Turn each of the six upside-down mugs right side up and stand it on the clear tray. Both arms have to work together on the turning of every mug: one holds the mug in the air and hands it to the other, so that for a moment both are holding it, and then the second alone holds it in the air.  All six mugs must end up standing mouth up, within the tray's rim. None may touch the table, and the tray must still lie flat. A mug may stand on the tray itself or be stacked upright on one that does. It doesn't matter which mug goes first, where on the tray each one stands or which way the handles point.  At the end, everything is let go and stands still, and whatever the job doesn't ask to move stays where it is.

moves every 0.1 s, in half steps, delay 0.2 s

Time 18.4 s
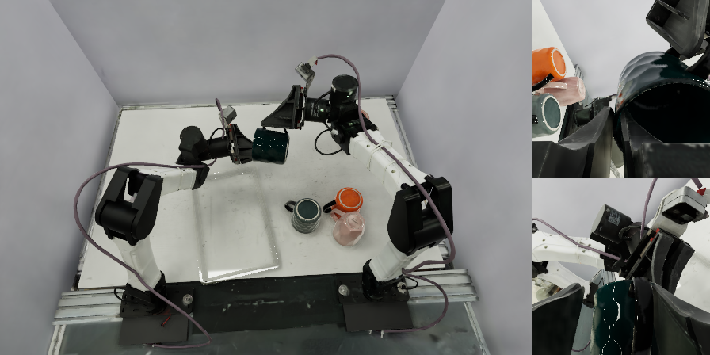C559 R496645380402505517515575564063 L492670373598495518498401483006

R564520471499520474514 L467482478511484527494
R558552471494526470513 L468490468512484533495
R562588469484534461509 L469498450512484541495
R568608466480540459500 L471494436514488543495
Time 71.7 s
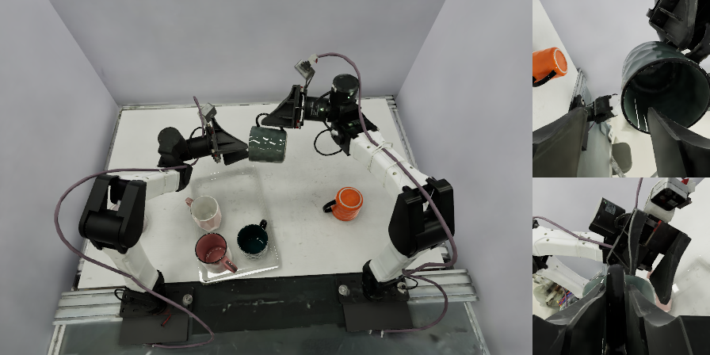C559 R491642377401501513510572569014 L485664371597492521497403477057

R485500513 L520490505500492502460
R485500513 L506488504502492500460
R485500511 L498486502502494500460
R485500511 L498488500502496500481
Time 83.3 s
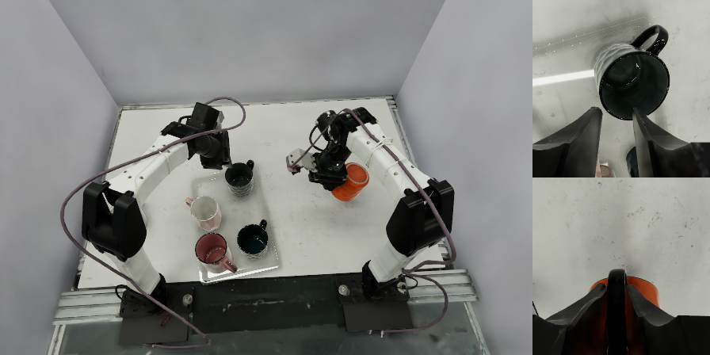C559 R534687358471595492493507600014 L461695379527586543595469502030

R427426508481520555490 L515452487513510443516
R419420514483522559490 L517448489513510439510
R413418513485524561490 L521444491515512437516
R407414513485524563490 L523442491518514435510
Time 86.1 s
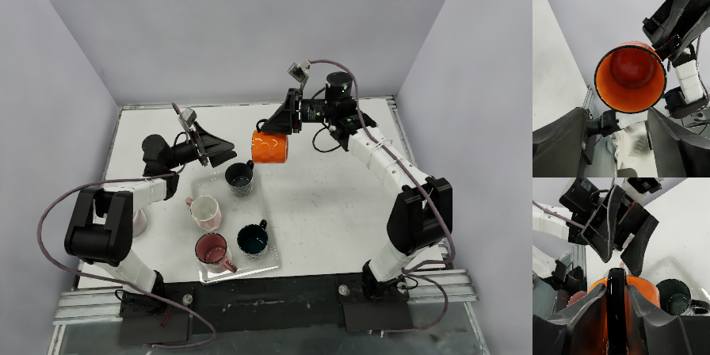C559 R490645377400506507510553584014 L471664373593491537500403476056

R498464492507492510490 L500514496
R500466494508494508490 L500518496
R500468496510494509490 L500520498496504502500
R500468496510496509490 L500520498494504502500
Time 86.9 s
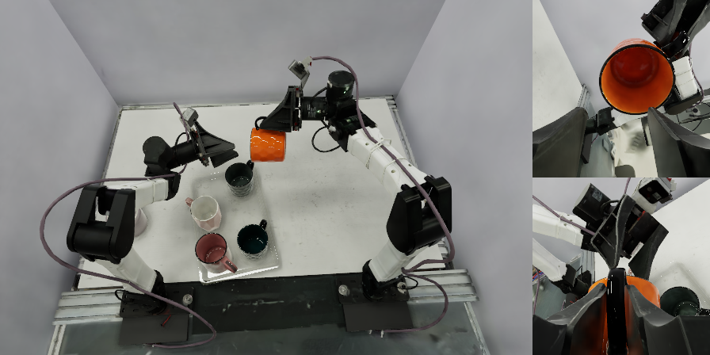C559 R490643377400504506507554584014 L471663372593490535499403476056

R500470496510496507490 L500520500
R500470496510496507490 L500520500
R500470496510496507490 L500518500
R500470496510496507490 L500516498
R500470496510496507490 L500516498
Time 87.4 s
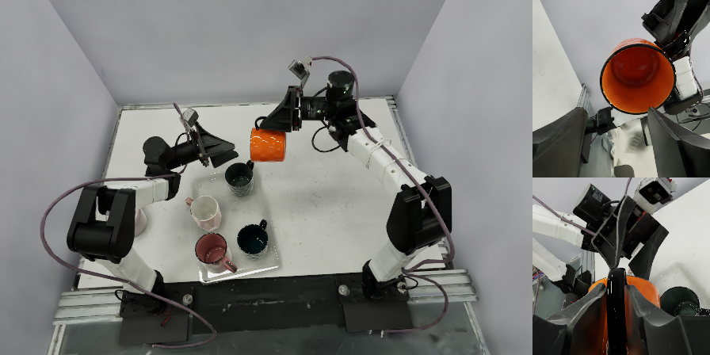C559 R490643376400504506507554584014 L471664372593490535499403476056

R500472498508496506490 L500516498
R502478498508498504490 L500516500
R502480500506500502490 L500514500
R502484502 L500514500
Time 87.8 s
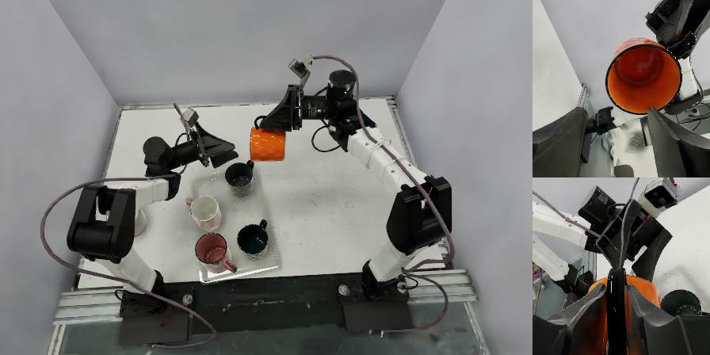C559 R490642376400502504504553585014 L471664372593490535499403476056

R500484502 L500512500
R502484502 L500512500
R502484502 L500512500
R502484502 L500512500
R502484502 L500510500
R502484502 L500506500
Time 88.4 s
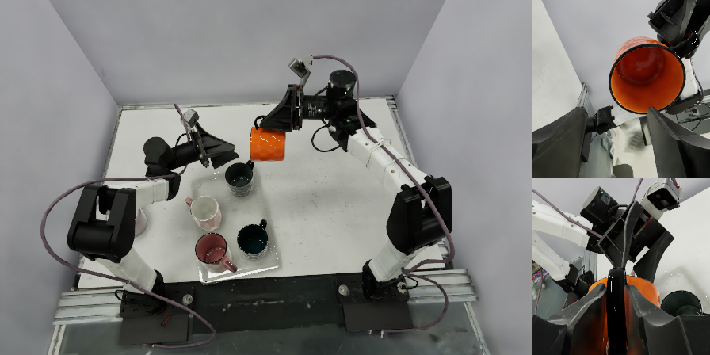C559 R490642376400502503504553585014 L471665372593491535499403478056

R502484502
R500484502
R500486502
R500492500
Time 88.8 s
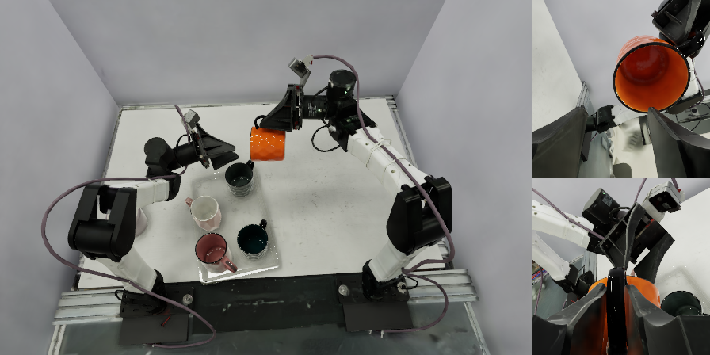C559 R490641376400502503504552585014 L471665372593491535499402478056

hold
hold
hold
R498498502 L507494514504500502500
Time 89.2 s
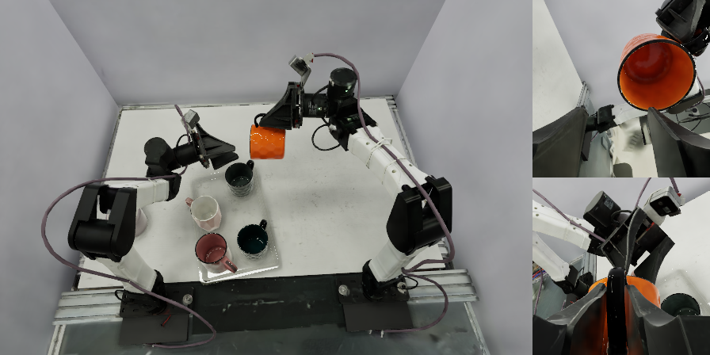C559 R490640376400501503504551586014 L471666372593491535499403477056

R496498502 L514488529506502502500
R494498502 L540486530510502503500
R494498502 L564480530516504501500
R492498502 L577482514514502501500
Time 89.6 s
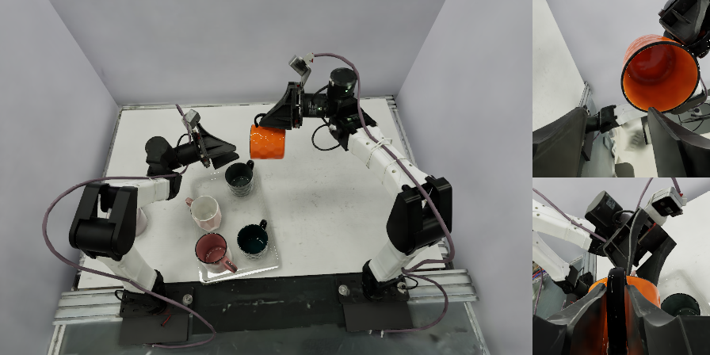C559 R490640376400501503504551586014 L473666374594492534500403476056

R490500501 L580484510512498499500
R488500501 L561484513508492498500
R486502501 L545484516506490498500
R486502501 L523482521504490498460
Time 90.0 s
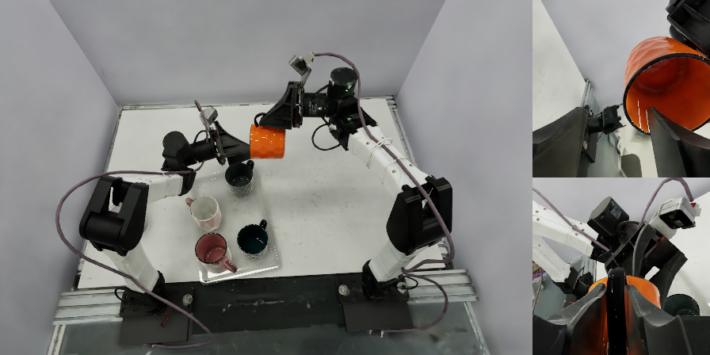C559 R490639376400501503504551586014 L486666372596492528500404472056

R486504501 L509480523504490498460
R488504503 L503480522504492498460
R490498501 L501488516502494498481
R490494499 L501490514502494498487
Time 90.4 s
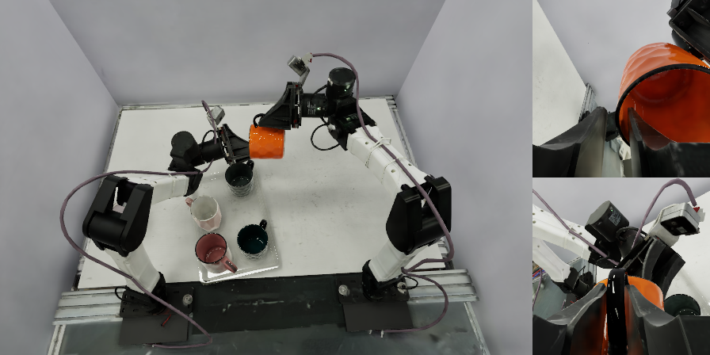C559 R489640376400502503504552586014 L488666373595491530500404471013

R492492502 L501486512506496498492
R494492504 L501486510508496498492
R494492506 L501486510508498498493
R494500506496504500490 L501476510510496497493
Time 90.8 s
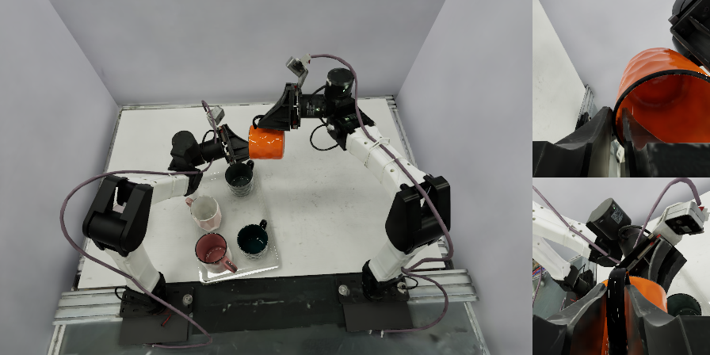C559 R488641375400502501502551586014 L488666374595492532500403474008

R494508508494504500490 L499468510514496495493
R494508508494504500520 L499468510514496495493
R494508508494504500520 L500470508514496495493
R494508508494504500518 L500468508514496495493
R496514508496504498500 L500462502516500495495
R496518506494502498500 L500458500514500495495
R496518504 L500456500514500493495
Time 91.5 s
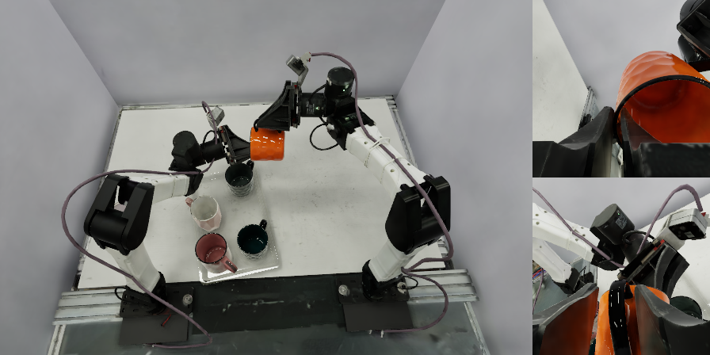C559 R488639376400501503503551586033 L488668375594493533502403474006

R496518502 L500456502512498493495
R508514502496500498506 L496456502512498493495
R518510505496500498506 L494456502512498493495
R542502508492502498511 L486456503512496495495
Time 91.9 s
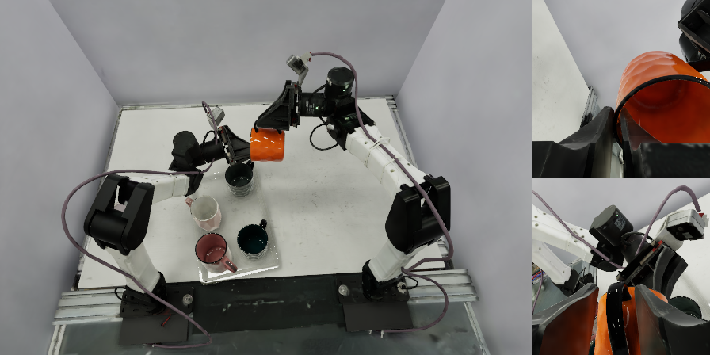C559 R488639376400501503503551586036 L488668375594493533502404474006

R560496507490502497507 L478458503514494499495
R572496506482504499511 L466462502512486509495
R572496494474502501507 L456462500509480519495
R551508481468500502511 L444458497508474530495
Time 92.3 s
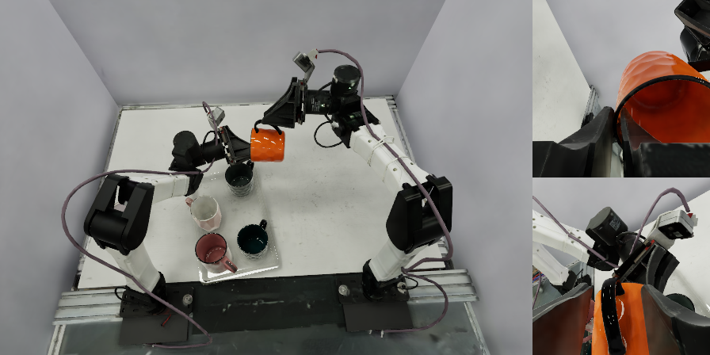C559 R495638380400501508507553585046 L488670375594496533505403475006

R533526476464500502507 L438454499508468536495
R517548477460502502505 L436464499504468540495
R511562483458504502500 L434480502498466544495
R511564487458506502500 L432486504494468546495
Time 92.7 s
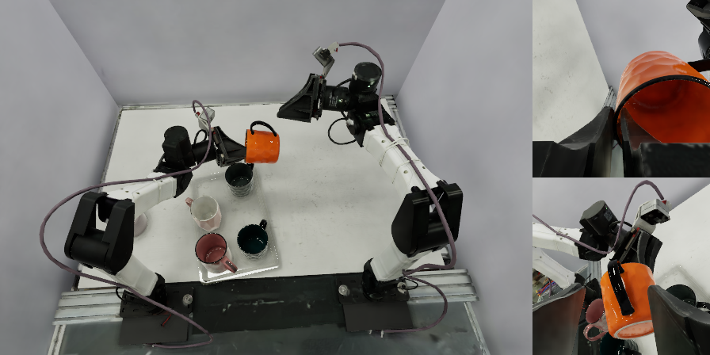C559 R502638379401500511508564576057 L479670373588516545527406479006

R511560489460508502500 L430480506494470546495
R511554489462510502500 L428468504496474546495
R511552491464512504500 L428460500498476546495
R511554491464514504500 L428456498496480546495
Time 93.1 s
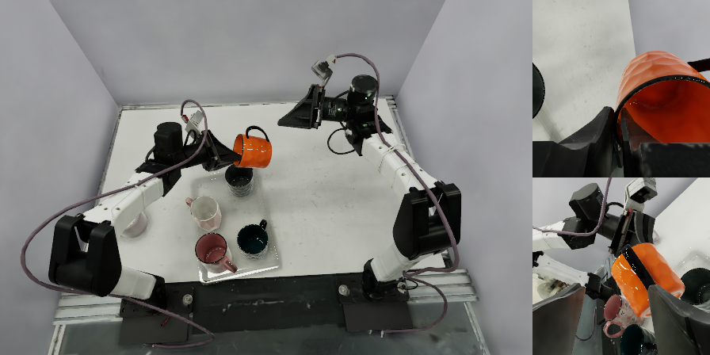C559 R502644377401501513509576565057 L471675373576539552550414493006

R510556495464514504500 L428454494495482548495
R512556495462514502500 L426454492493482548495
R512554497464514502500 L426458492493484548495
R512556495464514502500 L426464492489484547495
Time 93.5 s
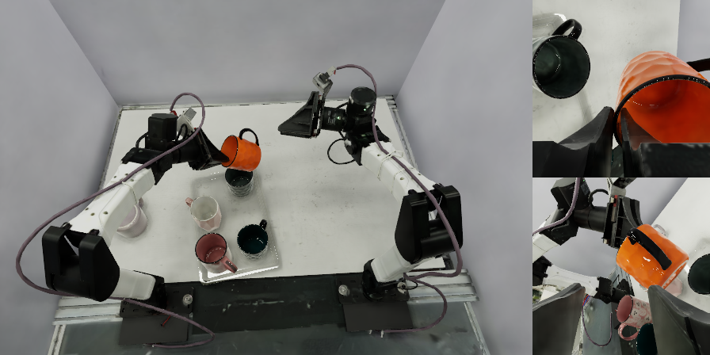C559 R502650376402501519511586549057 L460675372556564553573432505006

R512556493464514502500 L424472494487484547495
R512558493462514504500 L424482498485482547495
R514558493462514504500 L422488496485482547495
R514558493464514504500 L424496494485482547495
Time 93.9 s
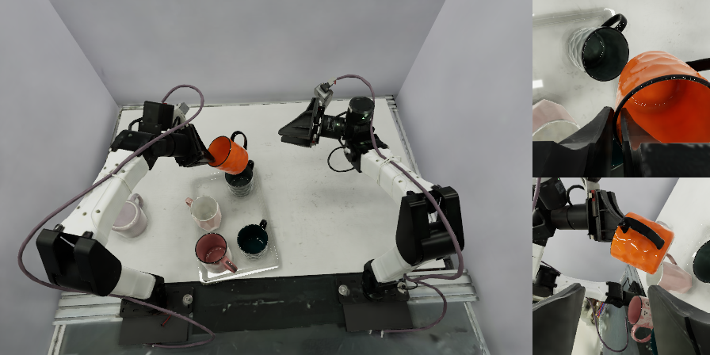C559 R503655376403503523512592536057 L452675371537579549586451514006

R514554493466514502500 L428498496488482545495
R512544493474512501500 L446492499494486534495
R510540493476510501500 L454490503496486532495
R510538493476510501500 L464486506500488528495
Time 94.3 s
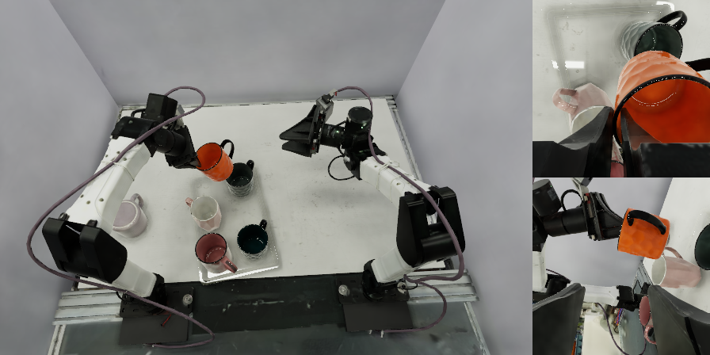C559 R504661375404505528511597520057 L440681368512591540594477525006

R511542491476508501500 L469482510502488528495
R509540490478508499500 L479480511505490520495
R509538490480506499500 L483480511505492516495
R509534488482506499500 L485478511507492514495
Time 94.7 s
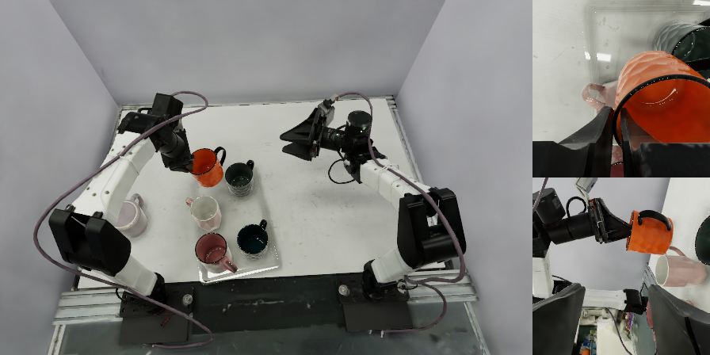C559 R504663375405507531511599512057 L436684367498594534596492528006

R509538488480506499500 L487478513507492514495
R509540486478506499500 L489480513507492514495
R509538488480506499500 L491480514507492512495
R509538486480506499500 L493480514510492509495
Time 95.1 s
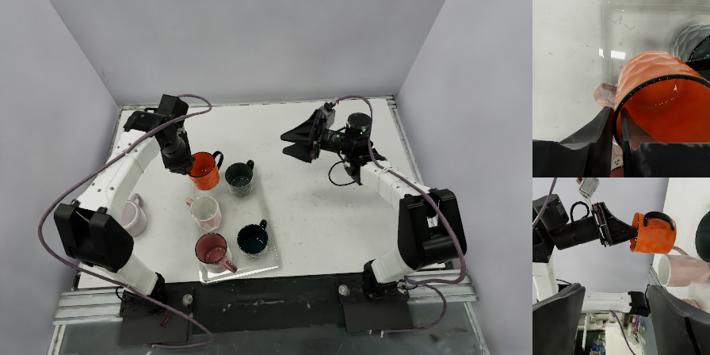C559 R505664375406508534510599506057 L434686367491594532596500529006

R507536486484504499500 L495474514510492505495
R507534486486502497500 L497470516512492501495
R507532488488500497500 L499472514512492501495
R507530488490500497500 L499470514512492499495
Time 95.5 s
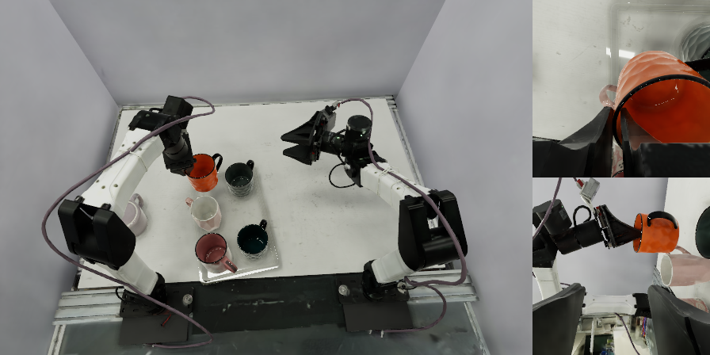C559 R505665375407508535510600502057 L433686367488594531596503529006

R507530488490500497500 L499470514512492499495
R505530488492500498500 L501470514512494499495
R505530488492500498500 L501470514512494499495
R505530488492500498500 L499470514512494499495
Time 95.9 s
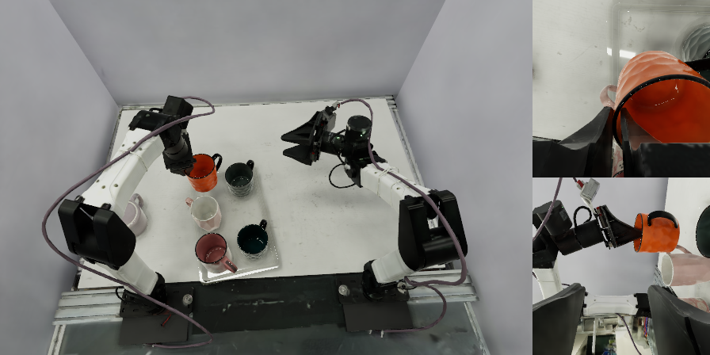C559 R505665375407508535509600501057 L433686367487594531596503529006

R507530488492500498500 L501470514512494499495
R507530488492500496500 L501470514512494499495
R507530488492500496500 L501470514512494499495
R507530488492500496500 L499470514512492499495
R507530488492500496500 L501470514512494499495
R505530488492500496500 L501472514510494499495
R505530488492500496500 L501474512510494499495
R505530488494500496500 L501474512510494499495
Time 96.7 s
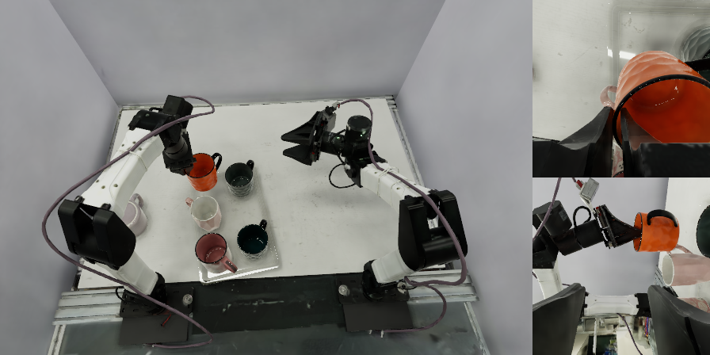C559 R505665375407508535509600501057 L433686367487594532596503529006

R505528488494500498500 L499478510508494498495
R505528488494500498500 L501478510508494498495
R505524490 L501478510508494498495
R504520492 L501478510508494498495
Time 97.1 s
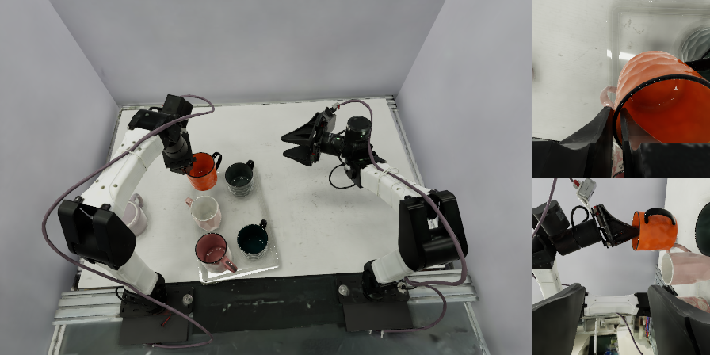C559 R505666375407509535510600499057 L433686368487594532596503529006

R504520492 L501478510508494498495
R504520492 L501478510508494498495
R504520492 L502480508508494498495
R504520492 L500488506506496498495
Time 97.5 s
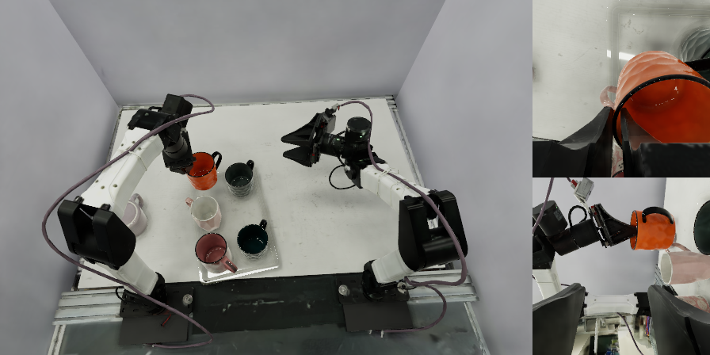C559 R505666375407509535510600499057 L433684368487593533595502530006

R504520492 L500494500
R504516492 L500496500
R502508496 L498496500
L498496500
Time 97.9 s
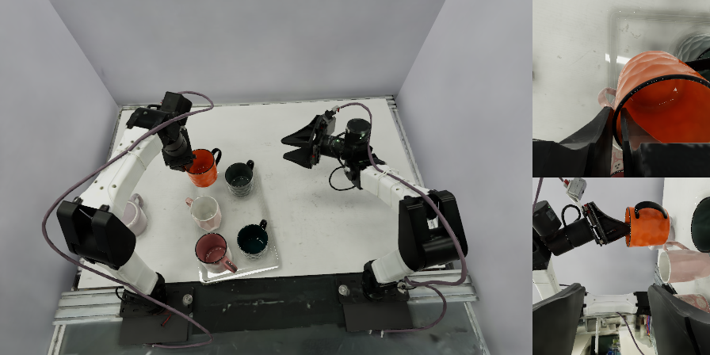C559 R505668374407511535510599497057 L433683369487593534595502531006

L498496500
L500496500
L494514500502492500495
L488534499502482498495
L488562499504474496495
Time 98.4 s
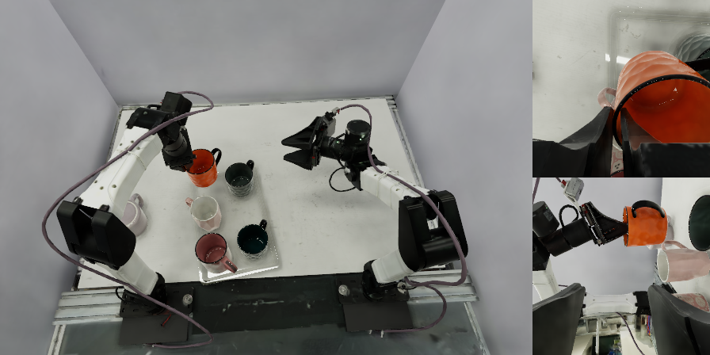C559 R506668374407511535510599497057 L433684369487593534595502533006

L490586499504468496495
L494568504508472496495
L495562512512480497495
L497562520516488497495
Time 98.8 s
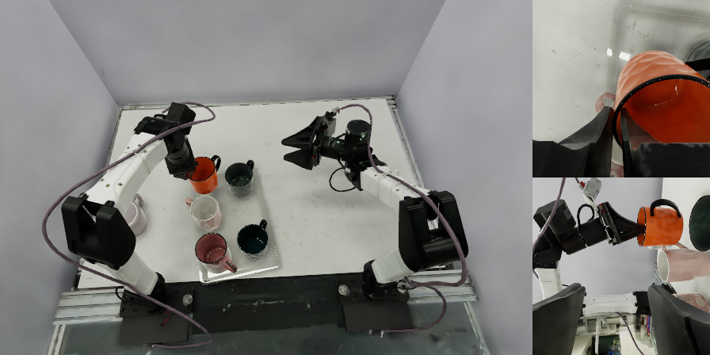C559 R506668374407511535510599497057 L432697367483594528590504543006

L497556516514492497495
L497560512510496497495
L499558514512496497495
L499554514510498499495
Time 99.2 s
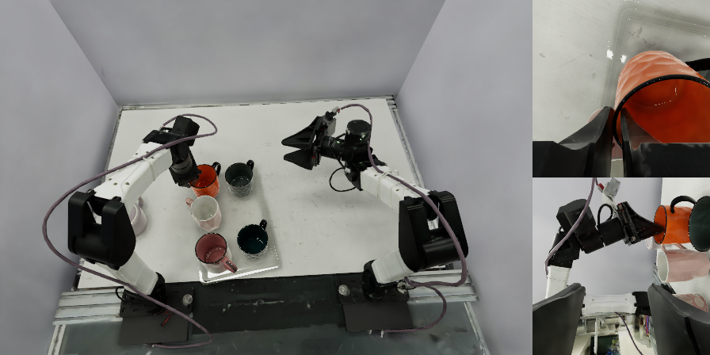C559 R506668374407511535511599498057 L432706367482594530589502546006

L497548510508498498495
L497530510506498498515
L497522510506498498515
L496518504504498500514
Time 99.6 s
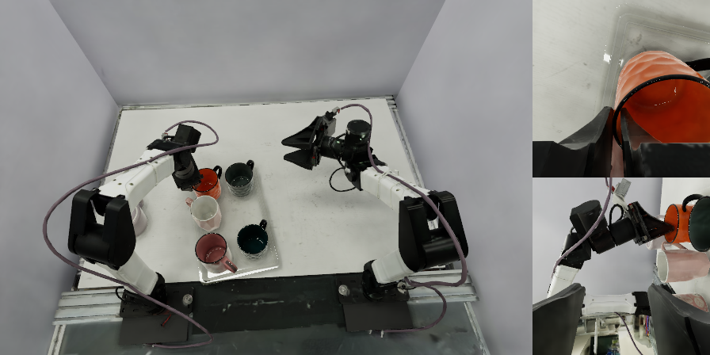C559 R506668374407511535511599498057 L433711369483593533588499547012

L494520496
L491522487
L491522485
L491522485
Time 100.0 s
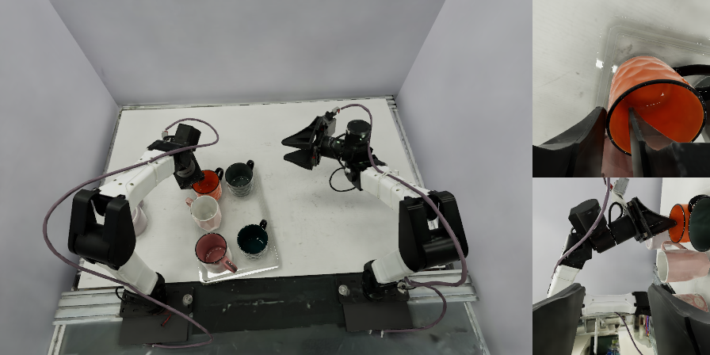C559 R506668374407511535511599498057 L433710370484592535588497547020

L491512485494498502500
L491500485
L491476485494500502500
L491452487494500502500
L483434485492504502500
L473426483488510501500
L453442471476522501507
L436460460466532502507
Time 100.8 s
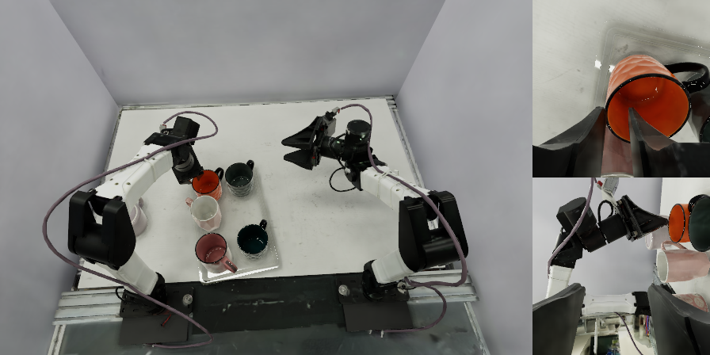C559 R506668374407511535511599498057 L433701373484592537588496546020

L416490453458538502513
L411516447454544502508
L433532450458540500506
L432536452458540498508
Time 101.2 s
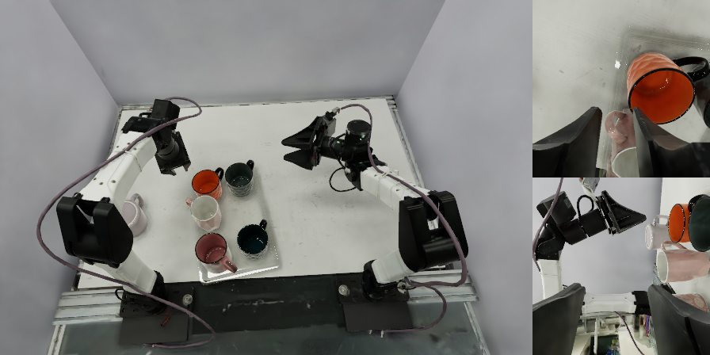C559 R506668374407511535511599498057 L420693371487595529593501536034

L432528458462542496508
L436522466466538494505
L426524464464538494500
L422526460462540494500
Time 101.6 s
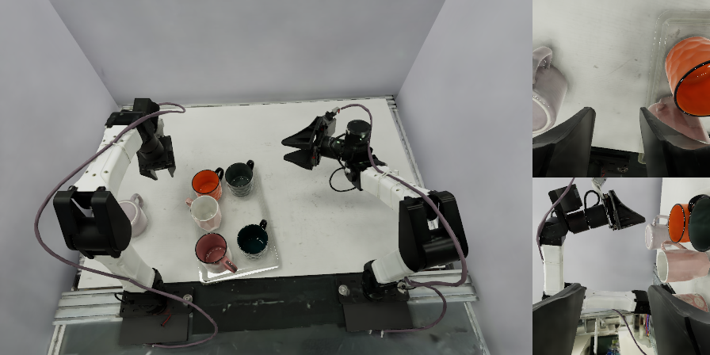C559 R506668374407511535511599498057 L409695369490598518597506523042

L434524460464538494500
L436526458464538492500
L446524459466538492500
L452522461468536490500
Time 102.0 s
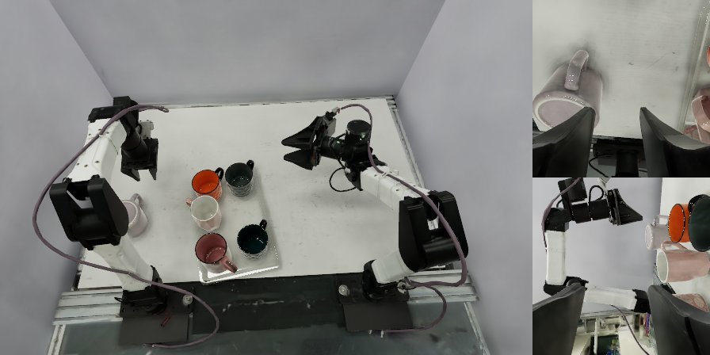C559 R506668374407511535511599498057 L397697367491599508599508509042

L464520464472528490500
L472520466472526490500
L478518467473524488500
L480518469475524489500
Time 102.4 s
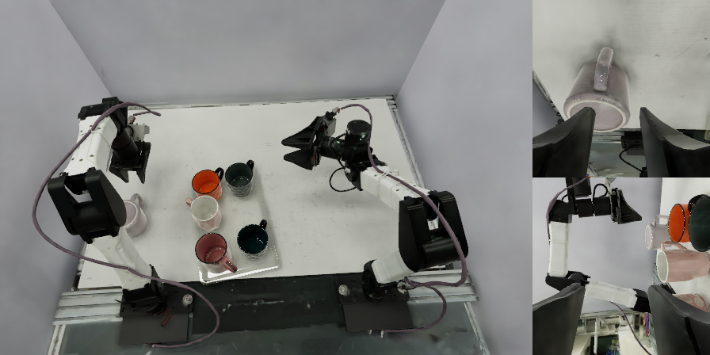C559 R506668374407511535511599498057 L391698366492600502600508499042

L480520467474520491500
L484518465474518491500
L490516467478514491500
L490516467478514491500
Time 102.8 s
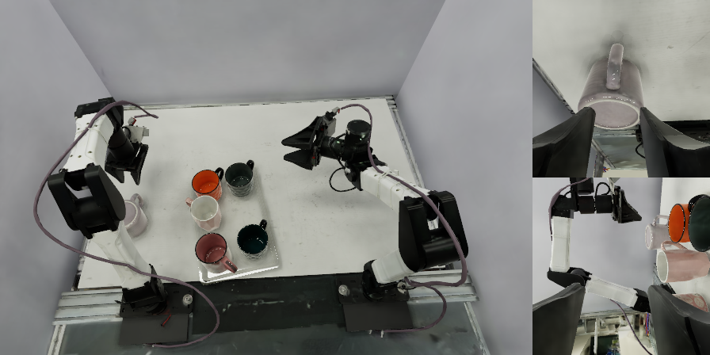C559 R506668374407511535511599498057 L388699365493600497599506490042

L486518467478514491500
L488518469478512493500
L492518471480510493500
L498514470482508493500
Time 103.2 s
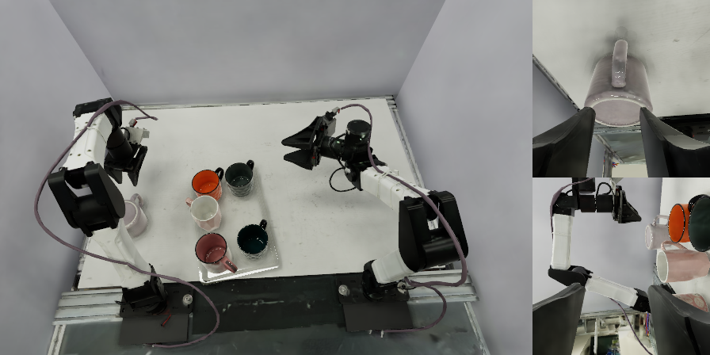C559 R506668374407511535511599498057 L386700365494600494599505485042

L500512472484506493500
L500510472484504493500
L500510472484504493500
L500510472484504493500
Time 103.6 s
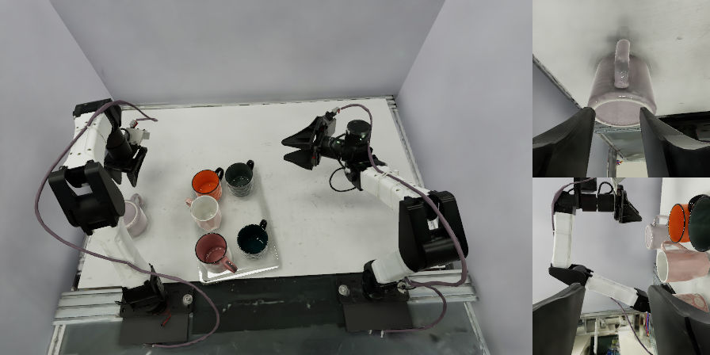C559 R506668374407511535511599498057 L386700365495600493599504484042

L500512472484504493500
L500512472484504493500
L500512472484504493500
L499512474484504493500
L499512474486502493500
L499514474486502493500
L500514472484502493500
